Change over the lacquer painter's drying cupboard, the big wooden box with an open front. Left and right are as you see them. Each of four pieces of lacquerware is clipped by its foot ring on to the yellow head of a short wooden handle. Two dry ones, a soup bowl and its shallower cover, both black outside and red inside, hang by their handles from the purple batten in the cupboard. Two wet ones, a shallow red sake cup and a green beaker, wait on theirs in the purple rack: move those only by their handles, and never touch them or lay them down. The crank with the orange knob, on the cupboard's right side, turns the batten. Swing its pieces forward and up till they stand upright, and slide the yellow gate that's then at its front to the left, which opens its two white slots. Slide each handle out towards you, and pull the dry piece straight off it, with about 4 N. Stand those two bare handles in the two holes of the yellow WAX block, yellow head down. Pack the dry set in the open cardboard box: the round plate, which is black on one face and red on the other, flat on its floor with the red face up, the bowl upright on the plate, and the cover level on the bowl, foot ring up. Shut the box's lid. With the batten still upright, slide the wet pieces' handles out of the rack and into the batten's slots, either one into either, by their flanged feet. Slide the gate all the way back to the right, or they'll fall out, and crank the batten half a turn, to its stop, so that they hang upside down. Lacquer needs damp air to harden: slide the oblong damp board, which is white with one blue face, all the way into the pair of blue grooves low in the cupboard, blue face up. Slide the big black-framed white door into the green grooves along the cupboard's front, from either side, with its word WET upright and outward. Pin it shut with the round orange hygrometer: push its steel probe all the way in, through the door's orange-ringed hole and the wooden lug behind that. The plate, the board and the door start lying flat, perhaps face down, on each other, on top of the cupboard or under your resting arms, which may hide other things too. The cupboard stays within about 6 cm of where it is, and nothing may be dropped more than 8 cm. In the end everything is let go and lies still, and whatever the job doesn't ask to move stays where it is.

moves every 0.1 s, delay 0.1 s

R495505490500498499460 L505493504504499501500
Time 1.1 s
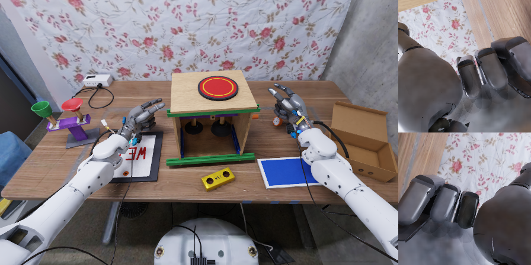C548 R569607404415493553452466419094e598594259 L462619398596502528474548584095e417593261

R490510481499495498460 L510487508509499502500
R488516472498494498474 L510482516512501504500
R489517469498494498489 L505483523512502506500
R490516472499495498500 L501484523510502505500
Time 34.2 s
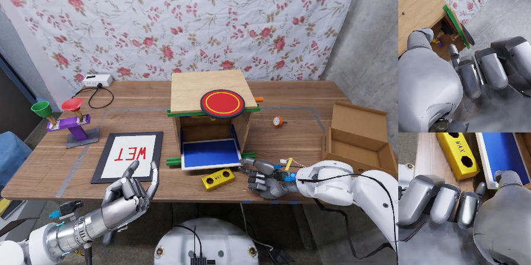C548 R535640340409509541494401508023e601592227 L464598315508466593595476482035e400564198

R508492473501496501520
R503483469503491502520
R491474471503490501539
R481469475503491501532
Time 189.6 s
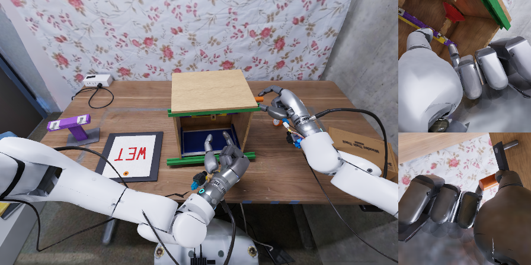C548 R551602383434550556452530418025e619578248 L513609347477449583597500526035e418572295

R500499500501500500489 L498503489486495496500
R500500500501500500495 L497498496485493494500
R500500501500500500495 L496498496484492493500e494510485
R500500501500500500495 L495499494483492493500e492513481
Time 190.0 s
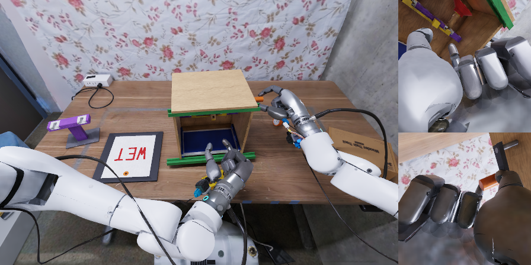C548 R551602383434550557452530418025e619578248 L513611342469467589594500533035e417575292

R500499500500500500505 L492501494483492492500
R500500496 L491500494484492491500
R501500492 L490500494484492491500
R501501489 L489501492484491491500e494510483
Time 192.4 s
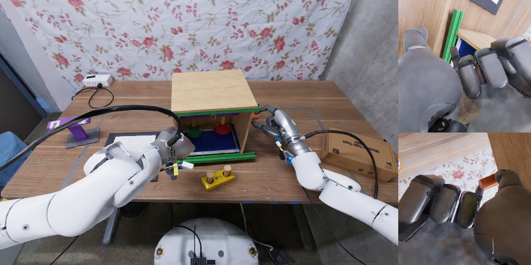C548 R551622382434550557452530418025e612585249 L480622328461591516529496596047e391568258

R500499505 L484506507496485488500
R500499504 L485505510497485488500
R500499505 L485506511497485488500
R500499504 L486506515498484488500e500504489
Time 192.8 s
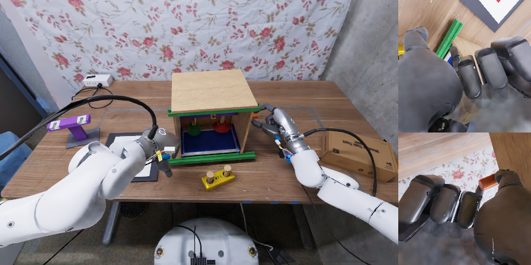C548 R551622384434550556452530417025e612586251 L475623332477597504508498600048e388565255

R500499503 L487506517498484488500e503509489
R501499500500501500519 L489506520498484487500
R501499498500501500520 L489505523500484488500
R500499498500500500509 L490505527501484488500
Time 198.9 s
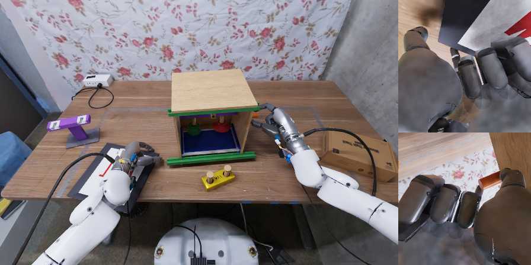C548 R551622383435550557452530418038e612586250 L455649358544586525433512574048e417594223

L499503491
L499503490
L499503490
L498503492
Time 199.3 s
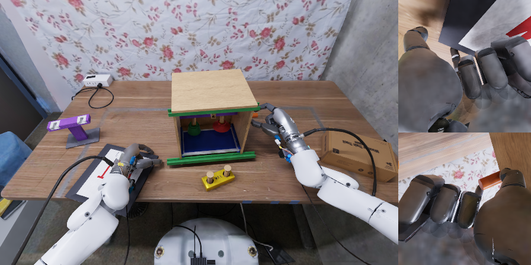C548 R551622383435550557452530418038e612586250 L455649355544586525433512574048e416593221

L498503495
L499503497
L499503498
L499503498
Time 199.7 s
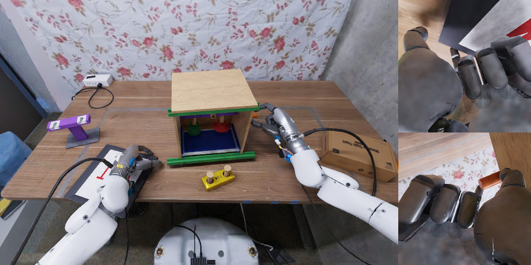C548 R551622383435550557452530418038e612585250 L455649354544586525433512574048e416592220

L499503498
L499503498
L499503498
L499503498
L499503499
L499503499
L499502499
L499502499
L499503499
R505497495 L497499498
R510493490 L496495498
R516488486 L497491502
R518485483 L499486507
R515489488499499494500 L500478510
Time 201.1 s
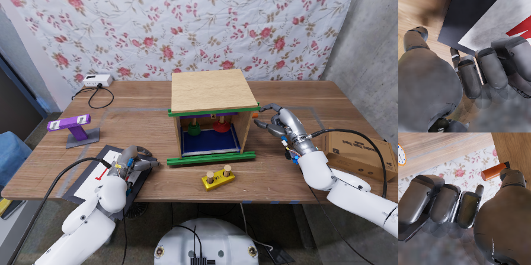C548 R555619380434550556452530418038e615582247 L454649352544587524433513573048e415592219

R510494493497498488500 L501471511
R508497498496497485500 L500471504505497495500
R508499500496496483500 L499473496509494491500
R508503504496497484500 L496479481508492488500
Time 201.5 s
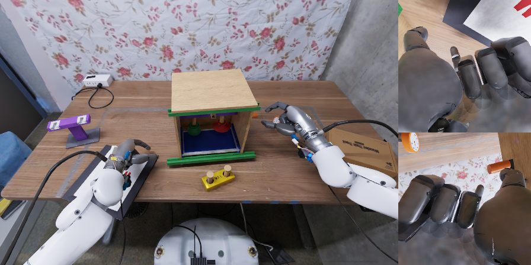C548 R561617377442563552460533415038e623572245 L454640354546584528432513572048e416591217

R508504506496498485500 L493482471507492488500
R505503505497498489500 L492485475506493491500
R505502506498498490527 L491489474504494491500
R506506507498498489527 L491488470504494490500
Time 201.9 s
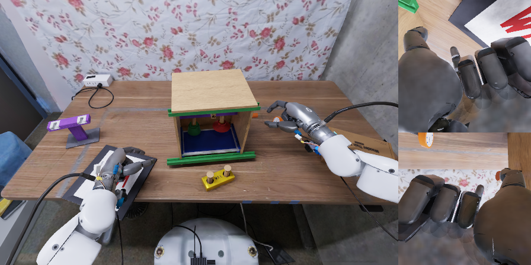C548 R563619378454576546470536412045e627566248 L452635344555574540427518566048e422587202

R507506508497498489512e499501505 L488488468504493490500
R507507509497498489500e498503505 L487491467503493489500
R509506511498499488500 L486492466503493489500
R509505511498499488500 L486493467502493490500
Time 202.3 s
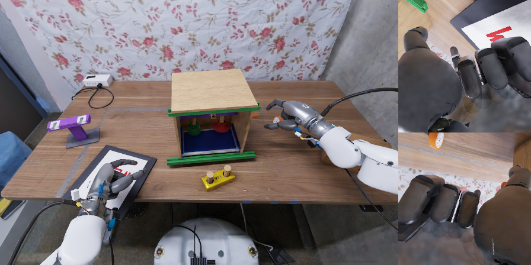C548 R566622381466585541479536409063e627566250 L449631331562562548426527561048e427579188

R507507510497499488500 L485496468502493489491
R507508511497499487500 L484496468502493488491
R506506510498499490500 L484498472501493490500
R507506511497498489500 L483500472500493489500
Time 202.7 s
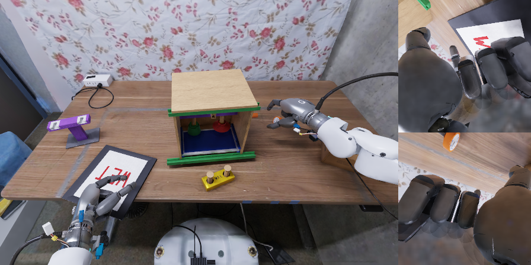C548 R569625384480590538487536408063e627565254 L445630319566552554426537556041e431570178

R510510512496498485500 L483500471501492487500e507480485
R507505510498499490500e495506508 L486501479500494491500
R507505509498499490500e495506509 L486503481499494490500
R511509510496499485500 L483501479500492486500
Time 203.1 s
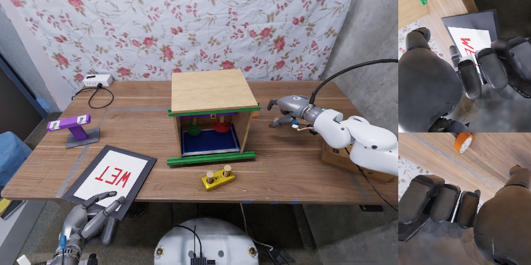C548 R572629388497594533496533406063e625566259 L439632307569540561428551548041e434562172

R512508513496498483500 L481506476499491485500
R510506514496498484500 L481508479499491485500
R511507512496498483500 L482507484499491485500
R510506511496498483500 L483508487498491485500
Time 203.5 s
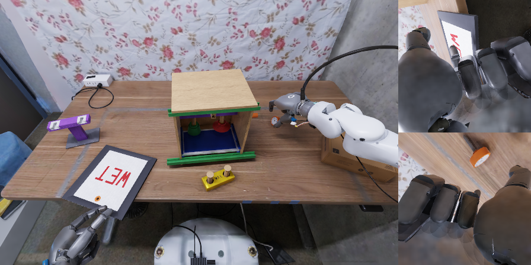C548 R578632392519594528506527404063e623566266 L432635298568526569437567538041e438558169

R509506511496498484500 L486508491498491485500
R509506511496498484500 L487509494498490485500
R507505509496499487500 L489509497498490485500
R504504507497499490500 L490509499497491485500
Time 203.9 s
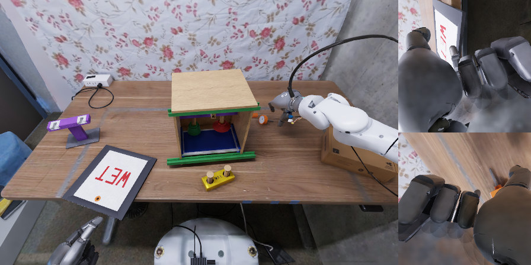C548 R582635396541588523514519403063e620567273 L427640293563513577449582527041e440557168

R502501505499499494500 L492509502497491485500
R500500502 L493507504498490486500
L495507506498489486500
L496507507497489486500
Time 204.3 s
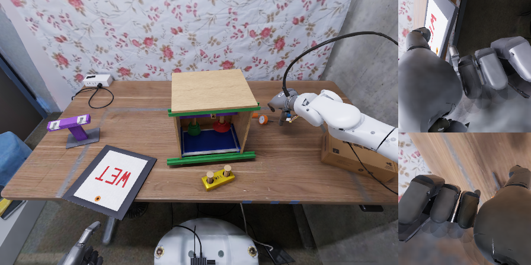C548 R583636398547586522517517403063e619567276 L425645292553505584466593516041e442558168

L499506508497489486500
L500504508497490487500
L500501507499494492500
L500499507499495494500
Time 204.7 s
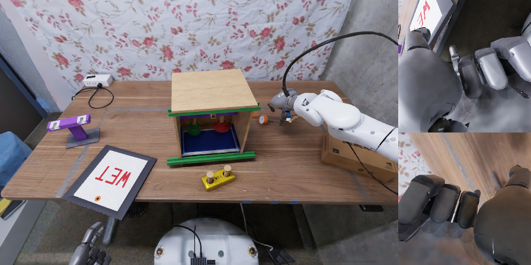C548 R583636398547585522517516403063e619567276 L425650293542501591484598506041e445561169

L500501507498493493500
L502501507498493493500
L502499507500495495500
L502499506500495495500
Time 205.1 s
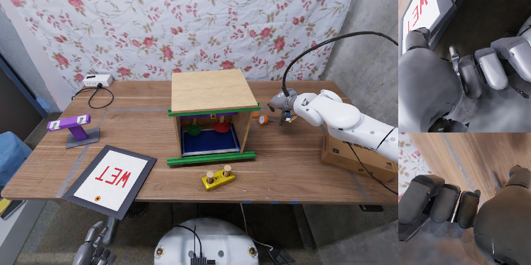C548 R583636398547585522517516403063e618567276 L426651293535501594493600502041e447562170

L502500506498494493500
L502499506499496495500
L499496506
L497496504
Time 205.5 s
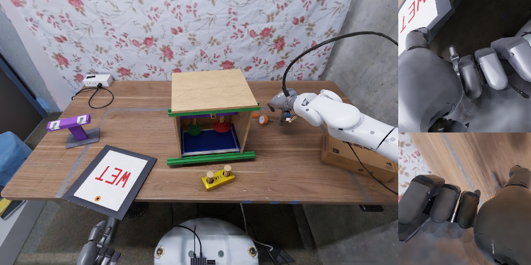C548 R583636398547585522517516403063e618567276 L428653294530501596500600499041e449563170

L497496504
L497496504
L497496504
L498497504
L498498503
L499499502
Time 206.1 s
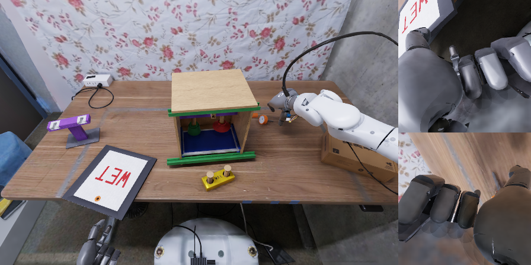C548 R583636398547585522517516403063e618567276 L427652295529500596500600499041e449564170

L499499501
L499499501
L499499501
L499499501
L499499501
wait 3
R490500503497500500500 L500499513
R480500506495499499500 L501498525500501500500
R474498508494498499500 L505496529501502500490
R478498507494498499500 L505497523501501500490
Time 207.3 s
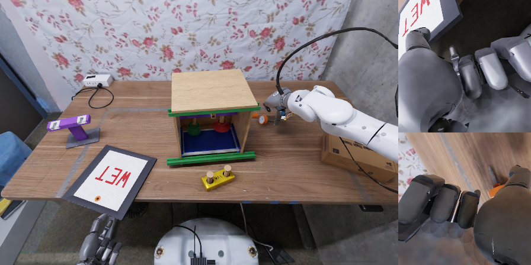C548 R578636399547586518517511402063e615568280 L427652300529501596500600499038e448567173

R482497507496499499500 L506499517
R486498506497499499500 L506499513
R491500503 L504500509
R493500502498500500500 L503500506500501500484
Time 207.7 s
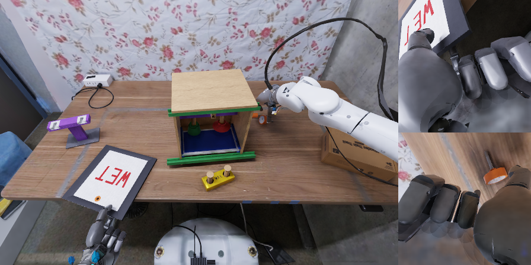C548 R571636401548586514519506402063e611569286 L429651306529500596500600500031e448572176

R493500502497500500500 L502501504500501500484
R492499503 L502501503
R493499503498499499500 L502501502
R493500501 L502501502
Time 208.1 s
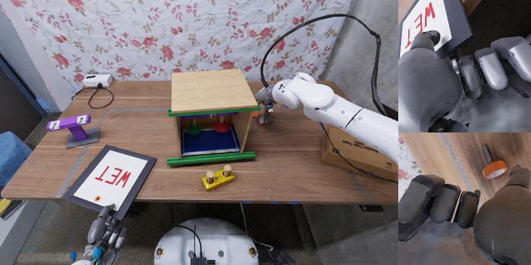C548 R568636402549587512519502402064e608569289 L429651309530500596500600500014e448573177

R493500502498499500500 L502501502
R496500501 L502501502500500500486
L502501500500500500486
hold
